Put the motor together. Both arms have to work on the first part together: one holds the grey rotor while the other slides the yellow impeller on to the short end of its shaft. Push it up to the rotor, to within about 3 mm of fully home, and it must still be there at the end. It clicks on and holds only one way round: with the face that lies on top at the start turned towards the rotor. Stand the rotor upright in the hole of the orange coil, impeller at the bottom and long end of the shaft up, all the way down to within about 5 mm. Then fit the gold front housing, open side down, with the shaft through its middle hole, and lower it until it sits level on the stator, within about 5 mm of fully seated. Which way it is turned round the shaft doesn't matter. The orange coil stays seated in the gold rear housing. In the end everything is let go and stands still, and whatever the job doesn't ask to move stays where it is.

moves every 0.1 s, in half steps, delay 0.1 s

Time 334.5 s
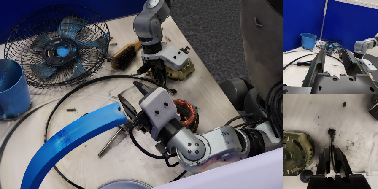C549 R516666405527593475441496419006e530604451 L494618360436491576575476561035e565636340

R494484492492500506495
R493486488493498504495
R492490490495498505495
R492490490495498503495
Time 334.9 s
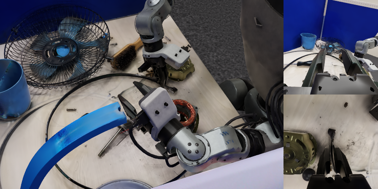C549 R516665406526593475441494419006e531604452 L494618360436491576575476561035e565636340

R492490490495498503495
R492490492
R493492494
R495494495
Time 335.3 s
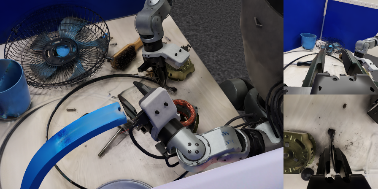C549 R516664405525593474442493419006e531604452 L494618360436491576575476561035e565636340

R497496497
hold
hold
hold
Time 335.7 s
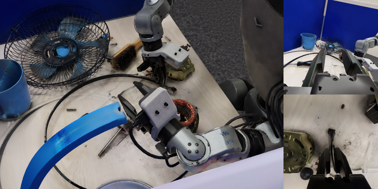C549 R515664405525593473442492419006e530604452 L494618360436491576575476561035e565636340

hold
R486500484500506500495
R472498465500510500495
R460498456502516501495
R457502459502520499495
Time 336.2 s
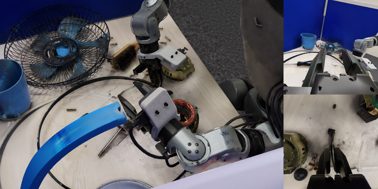C549 R511663399523593471439490422006e528605448 L494618360436491576575476561035e565636340

R454504463503522497495
R454506465503522497495
R466504478504516499495
R471506484504514499495
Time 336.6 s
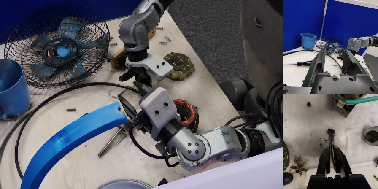C549 R503663392520593468430491430005e524608442 L494618360436491576575476561035e565636340

R476504483504512499495
R475504479502510499495
R482504489504508499495
R488508491
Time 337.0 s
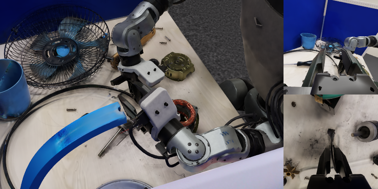C549 R500664389519593468426492434005e522609438 L494618360436491576575476561035e565636340

R490508491504500499495
R491508489505498497495
R492508492507496498495
R493510494507498498495
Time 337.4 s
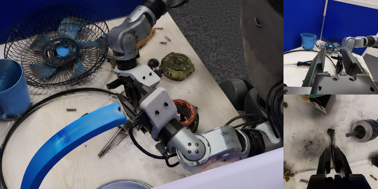C549 R498665387519593468424493435005e521610434 L494618360436491576575476561035e565636340

R495512495507498498495
R497510497507498498495
R499508502506496500495
R501506504506496500495
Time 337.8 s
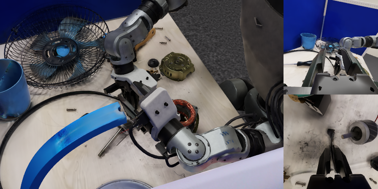C549 R497666385521593469424495435005e520610431 L494618360436491576575476561035e565636340

R503504505
R503504505
R503504503
R503504503
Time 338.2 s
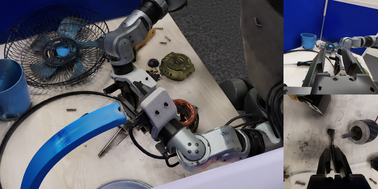C549 R496666385521593470425496434005e520610431 L494618360436491576575476561035e565636340

R503504503
R503502503
R503502503
R503502503
R501502502
hold
R501502502500500500514
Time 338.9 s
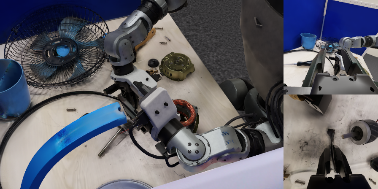C549 R496666385521594471425496433005e520610430 L494618360436491576575476561035e565636340

R502502501500500500512
R499500498498502499509
hold
hold
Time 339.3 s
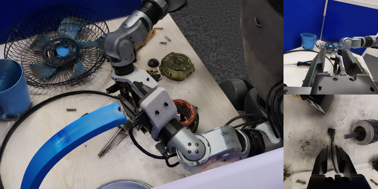C549 R497666386522594472426497433017e520610431 L494618360436491576575476561035e565636340

hold
R496486501
R492472506
R490464508496508501500
R490460499489514501500
R492466500485528502500
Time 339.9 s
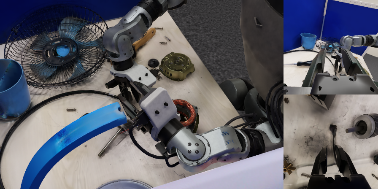C549 R496664389521594474424499435017e520609433 L494618360436491576575476561035e565636340

R493474504483538502500
R490478506482544504500
R489480503482546505500
R488482505482546505500
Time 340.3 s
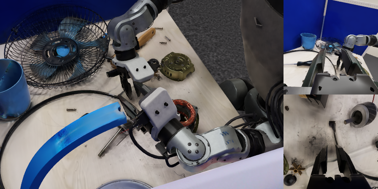C549 R497662393515593466412497453017e523609440 L494618360436491576575476561035e565636340

R490484508482546504500
R487486509484546504500
R487486511486546507500
R488486513486548507500
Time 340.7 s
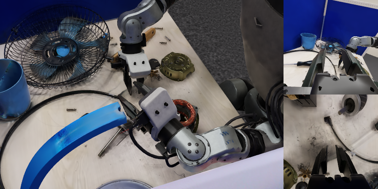C549 R498662397503590456402495483017e529611446 L494618360436491576575476561035e565636340

R488484513486548507500
R488484515488546505500e523504521
R485484517490546506500
R489486518490546506500
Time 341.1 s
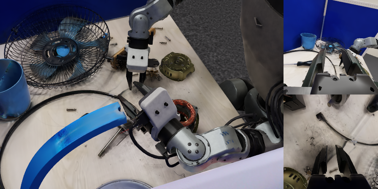C549 R498662400491588453400494508017e533612449 L494618360436491576575476561035e565636340

R491488518490548506500
R490486520490548506500
R490486522490548506500
R489486524492546506500
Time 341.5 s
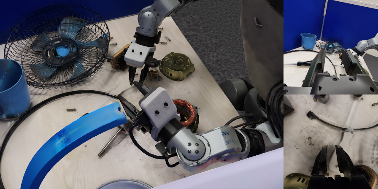C549 R499663404476586454408495539017e540617451 L494618360436491576575476561035e565636340

R491486525492546506500
R493486527492546506500
R494488531495546505500
R495488534495546505500
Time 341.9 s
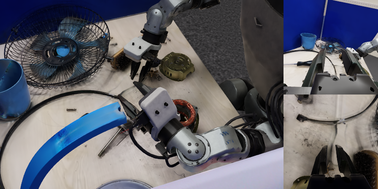C549 R500662408465584458420497561017e546622449 L494618360436491576575476561035e565636340

R497488532495546505500
R499490533495544505500
R498490531497538503500
R498492529499532504500
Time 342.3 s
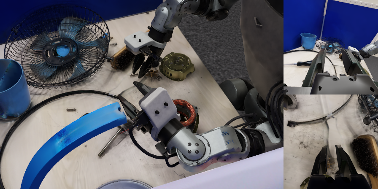C549 R501661412454582466442501581017e552628444 L494618360436491576575476561035e565636340

R497494518501518504500
R497496518503518505500
R499496520503520503500
R501496521501524502500e513504497
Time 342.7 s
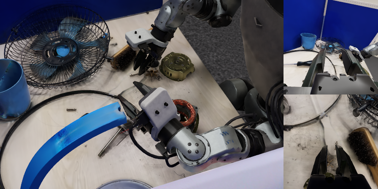C549 R501661414449581471451500587017e554630442 L494618360436491576575476561035e565636340

R505496514498520501500
R505498503496512499500
R505500503498506499500
hold
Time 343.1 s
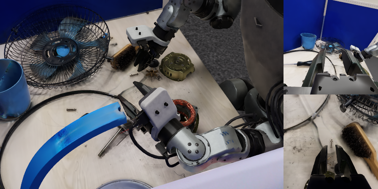C549 R501661417446581477461501592017e556631441 L494618360436491576575476561035e565636340

hold
hold
hold
R498504499
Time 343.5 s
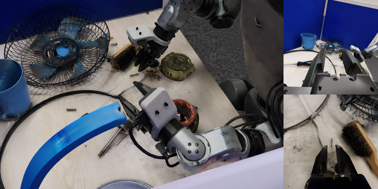C549 R501661417446581477461501592017e556630442 L494618360436491576575476561035e565636340

R496508499
R495514497499502502500
R494516498
R494516500501504502500
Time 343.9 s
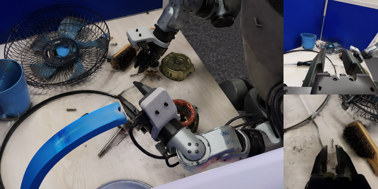C549 R501662416446580476461502592017e556630442 L494618360436491576575476561035e565636340

R494516500
R494514500501504502500e500492515
R494514500e500490516
R498514493
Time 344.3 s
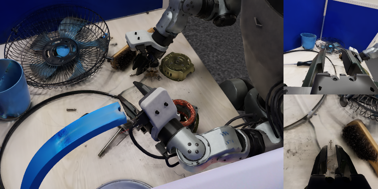C549 R499665417444580479463499593017e557630443 L494618360436491576575476561035e565636340

R498510493
R499510498
R500508500
R499510502
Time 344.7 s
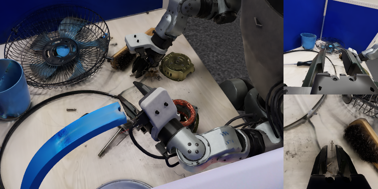C549 R499667415444580477464501593017e557629444 L494618360436491576575476561035e565636340

R499510504
R501510504
R500500500500500500500
R500500500
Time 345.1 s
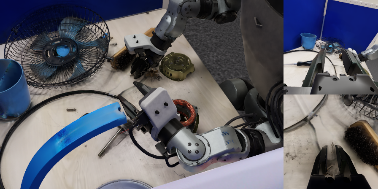C549 R498667415443578477464501593017e557629445 L494618360436491576575476561035e565636340

R502498501
hold
R503502505
R507504504
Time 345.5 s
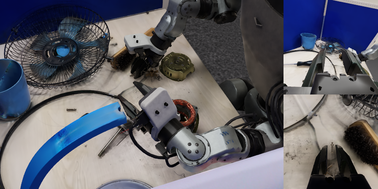C549 R498667415443579477464501593017e557629445 L494618360436491576575476561035e565636340

R507504506
R505502503
R505502503502498499483
R505502503502500499483
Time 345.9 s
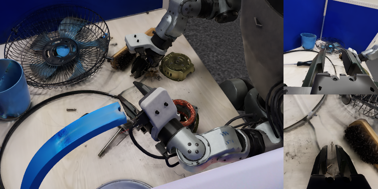C549 R499667416442578477464501593006e558629445 L494618360436491576575476561035e565636340

R506502502500500500494
R504504501
R504504501
R501504502
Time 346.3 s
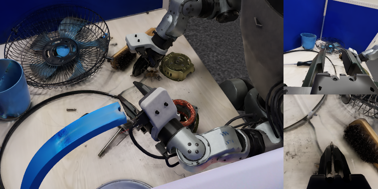C549 R499667416442578476464502593002e558628445 L494618360436491576575476561035e565636340

R504504501
R504504501
R502504501
R504504501
R504504501
R504502501
R504502501
R504502501
R502502501
hold
R499496496501498498498
R495488488
R486488474500482500498
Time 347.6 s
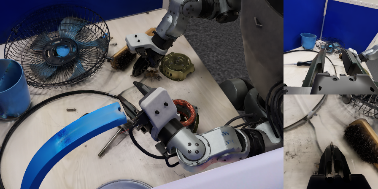C549 R499667416443579477463500593002e557628445 L494618360436491576575476561035e565636340

R479490457498468501498
R471492447497460503498
R470494444495458503498
R474498460497472503498
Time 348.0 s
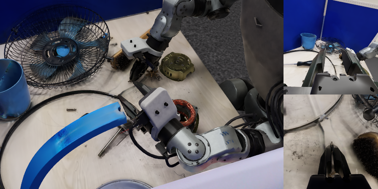C549 R496666408451580465444502583002e550626446 L494618360436491576575476561035e565636340

R480504474497488503498
R484500483497498505498
R489498493
R494498498499500502514
